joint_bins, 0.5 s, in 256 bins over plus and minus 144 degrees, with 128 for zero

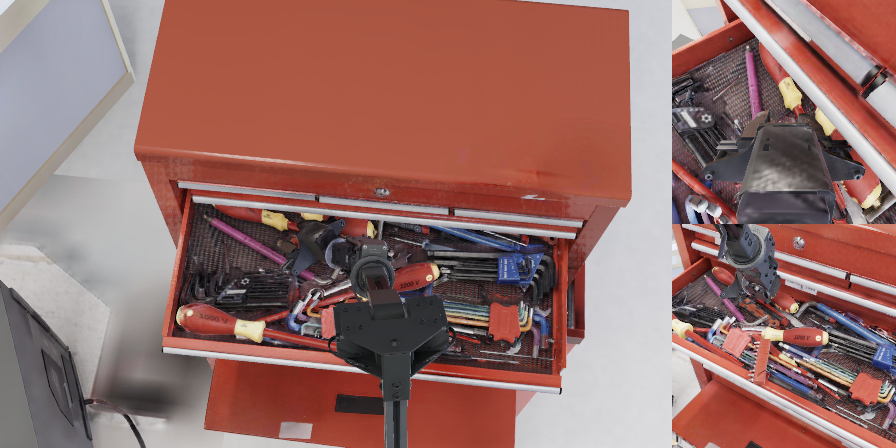R joints 8 30 28 97 31 -131, 366 134 127, 44 57 -69, 78 -62 -1, 27. Camera -112 57 1305, 39 2 -92, 6 -100 0

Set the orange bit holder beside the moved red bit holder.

126 132 125 121 132 127 134
